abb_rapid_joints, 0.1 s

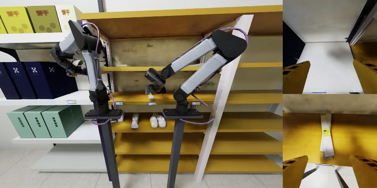R joints 64 53 18 -21 42 45, 190 -95 69, 79 8 -61, 9 -100 0, 92. L joints 64 90 73 -40 48 48, 272 510 209, 83 0 -56, 1 -100 1, 93. Camera -445 -4 264, 95 2 -31, 1 -100 -2
T_ROB_R: MoveAbsJ [64.0,53.0,18.0,-21.1,42.1,45.1], vmax, fine, tool0;
T_ROB_R: g_MoveTo 92.2;
T_ROB_L: MoveAbsJ [64.2,89.7,72.7,-40.0,48.3,48.1], vmax, fine, tool0;
T_ROB_L: g_MoveTo 92.8;

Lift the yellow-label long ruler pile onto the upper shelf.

T_ROB_R: MoveAbsJ [63.1,53.4,17.2,-19.6,41.2,44.1], vmax, fine, tool0;
T_ROB_R: g_MoveTo 92.9;
T_ROB_L: g_MoveTo 93.0;
